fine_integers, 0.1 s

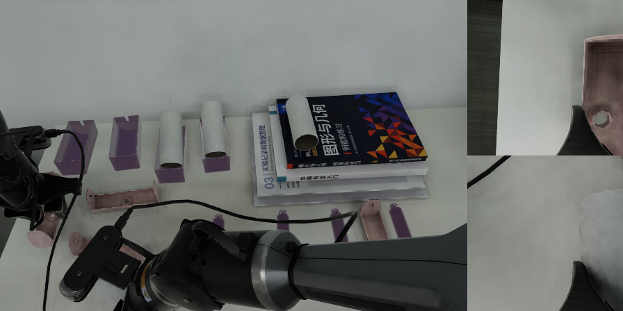R 218 176 60, 20 46 -86, 91 -41 0, 39. L 372 344 49, 17 1 -99, 11 -99 1, 31. Camera 12 29 565, 67 3 -74, -1 -100 -4
21817,17583,6013,-23360,-15142,-6301,3893,37168,34393,4929,31228,1806,2686,3146

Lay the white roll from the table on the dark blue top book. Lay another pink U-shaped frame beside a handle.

21700,17272,7621,-23396,-15141,-6239,3236,37068,34533,6667,31336,1796,2652,2494
